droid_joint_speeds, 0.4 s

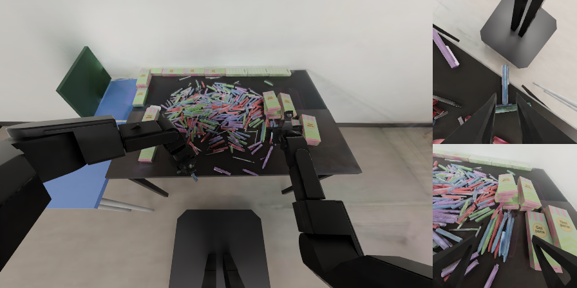R joints -5 8 0 -86 0 -1 35, 600 -271 103, 82 -10 -56, -2 -99 14, 99. L joints 51 -31 -89 82 -22 -67 11, 426 145 38, -29 -21 -94, -60 80 1, 33. Torso joints 20. Base. Camera 217 25 626, 50 0 -87, 0 -100 0

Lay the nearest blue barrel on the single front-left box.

[0.00, 0.00, 0.00, 0.00, 0.00, 0.00, 0.00, 0.01, -0.03, 0.03, -0.03, -0.08, -0.06, 0.08, 0.02, 0.66, 0.000, 0.000, 0.000, 0.000]
